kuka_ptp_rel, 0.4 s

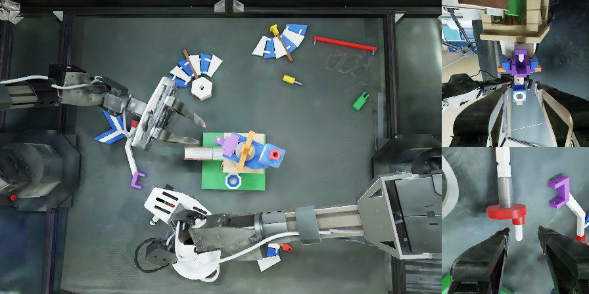R joints 11 37 -16 -24 46 -36, -50 130 51, 20 46 -86, 44 75 50, 28. L joints 38 12 48 63 -74 153, 79 51 169, -37 -93 -3, 93 -37 0, 28. Camera 2 -4 694, 9 2 -100, 1 -100 -2

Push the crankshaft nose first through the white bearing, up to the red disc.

R: PTP_REL {A1 -0.28, A2 -0.06, A3 -0.07, A4 0.88, A5 -0.06, A6 -0.86}
R: GRIP(3.7)
L: GRIP(28.3)
